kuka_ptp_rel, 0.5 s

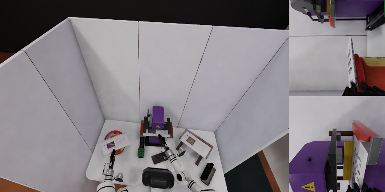R joints 8 113 -131 -78 49 -24 63, 465 -43 236, 88 48 0, 0 0 -100, 12. L joints 26 -116 113 60 -12 55 83, 343 322 165, 100 1 1, 1 0 -100, 18. Camera -96 63 1319, 68 3 -73, 6 -100 1

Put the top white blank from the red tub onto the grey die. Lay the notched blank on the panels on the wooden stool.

R: PTP_REL {A1 -4.49, A2 -0.39, A3 0.32, A4 -6.54, A5 0.04, A6 3.06, A7 -3.35}
R: GRIP(0.0)
L: PTP_REL {A1 3.04, A2 1.86, A3 4.74, A4 4.02, A5 -4.22, A6 0.10, A7 3.72}
L: GRIP(0.0)
